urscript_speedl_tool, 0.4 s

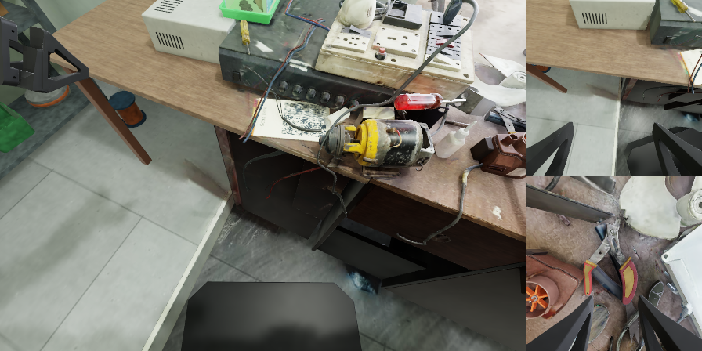R 571 306 312, -9 95 30, 85 -9 52, 44. L -292 209 297, 21 74 64, 95 0 -31, 79. Base. Camera 410, 0 87 49, 100 0 0

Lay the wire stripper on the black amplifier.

speedl(in_tool([-0.028, 0.048, 0.025, 0.03, -0.07, -0.08]), a=5) # right
rq_move(139) # right
speedl(in_tool([0.000, 0.000, 0.000, 0.00, 0.00, 0.00]), a=5) # left
rq_move(52) # left
set_base([0.000, 0.000, 0.000])
